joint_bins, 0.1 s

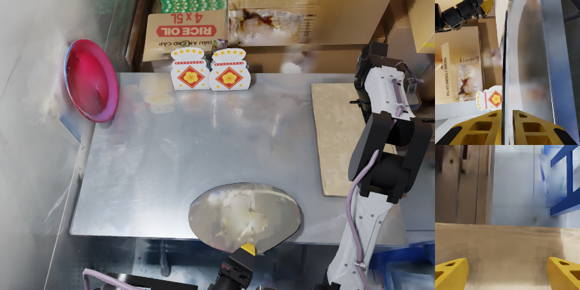R joints -15 140 120 -60 29 70, 472 -435 35, 1 -49 -87, -100 -5 1, 61. L joints -96 112 15 73 -63 69, 120 -68 50, 85 -50 -18, -14 11 -98, 6. Camera -12 -27 825, 46 4 -89, 1 -100 -4

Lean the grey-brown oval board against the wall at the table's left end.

128 128 128 128 128 128 166 128 129 128 128 128 128 0
